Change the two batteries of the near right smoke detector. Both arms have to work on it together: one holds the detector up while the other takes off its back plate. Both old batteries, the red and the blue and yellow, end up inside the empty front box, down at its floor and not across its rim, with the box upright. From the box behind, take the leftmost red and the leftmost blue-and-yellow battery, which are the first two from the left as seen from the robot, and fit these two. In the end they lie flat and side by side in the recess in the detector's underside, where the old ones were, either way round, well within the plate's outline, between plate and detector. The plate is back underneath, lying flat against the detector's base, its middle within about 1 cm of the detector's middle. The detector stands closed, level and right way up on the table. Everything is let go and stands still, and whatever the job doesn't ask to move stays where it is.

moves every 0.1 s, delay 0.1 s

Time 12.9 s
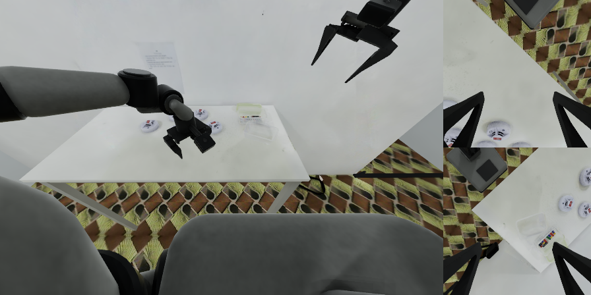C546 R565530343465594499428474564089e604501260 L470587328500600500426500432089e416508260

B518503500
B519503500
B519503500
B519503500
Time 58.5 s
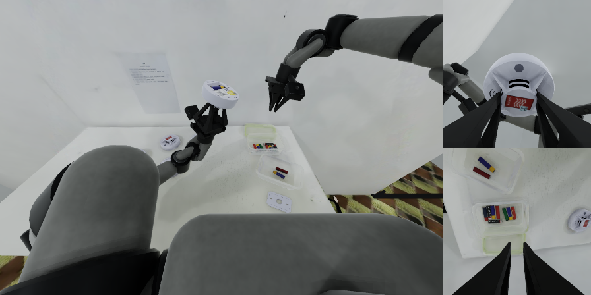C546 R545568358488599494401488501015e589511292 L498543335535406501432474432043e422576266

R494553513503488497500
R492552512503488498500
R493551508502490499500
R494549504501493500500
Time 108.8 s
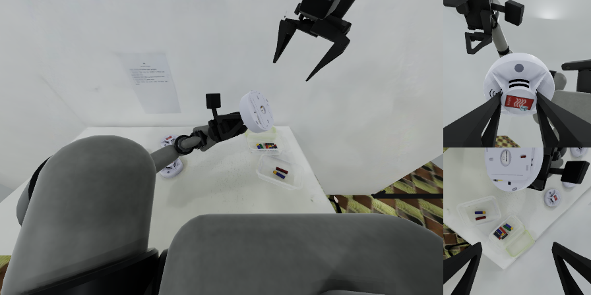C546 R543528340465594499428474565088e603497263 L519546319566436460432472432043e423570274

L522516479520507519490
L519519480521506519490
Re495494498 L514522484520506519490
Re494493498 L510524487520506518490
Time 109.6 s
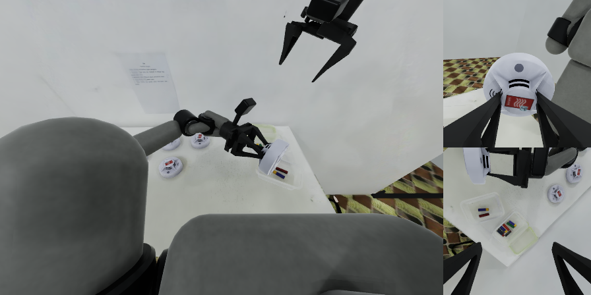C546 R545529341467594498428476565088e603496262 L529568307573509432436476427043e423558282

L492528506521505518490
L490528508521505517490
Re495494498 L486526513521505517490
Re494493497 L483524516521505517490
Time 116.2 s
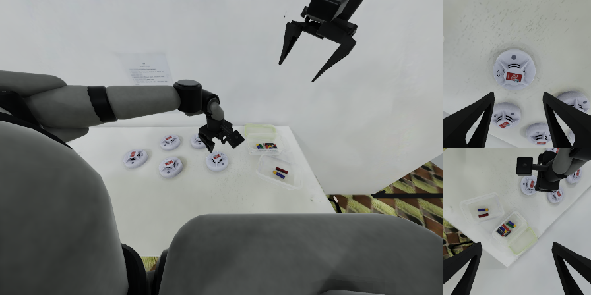C546 R545529341466594498428475565088e598492260 L494594340500600500428499431063e425523283

hold
hold
hold
hold
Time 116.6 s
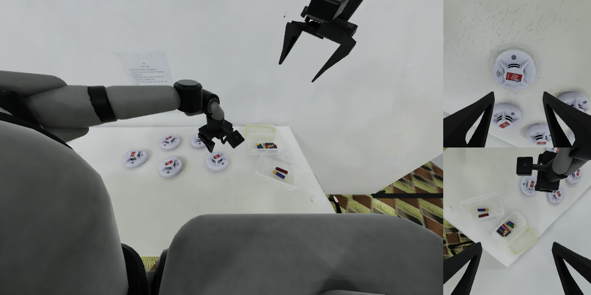C546 R545529341466594498428475565088e598492260 L494594340500600500428499431063e425523283

done
